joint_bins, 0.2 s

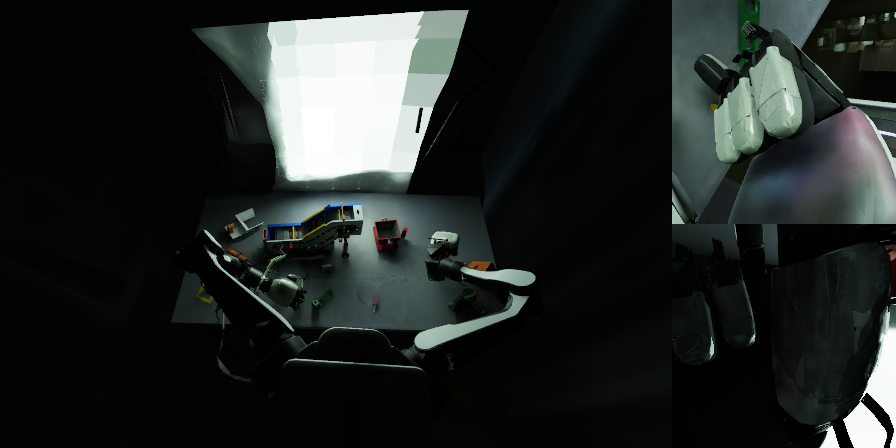R joints -38 -53 54 100 57 -138, 431 -309 57, 11 14 -98, -86 51 -2, 27, tips 30 97 74, 32 45 78, 27 73 8, 43 70 -3, 56 69 -17. L joints 76 -53 65 72 -72 95, 273 200 34, 29 -18 -94, -48 -88 2, 28, tips 27 -96 80, 27 -41 82, 22 -72 16, 38 -71 6, 54 -70 -5. Camera -198 31 1221, 54 4 -84, 9 -100 2

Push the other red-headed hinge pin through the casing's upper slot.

128 128 128 128 128 128 85 128 128 128 128 128 128 128 128 128 128 128 128 128 128 128 129 123 132 127 129 129 91 128 128 128 128 128 128 128 128 128 128 128 128 128 128 128
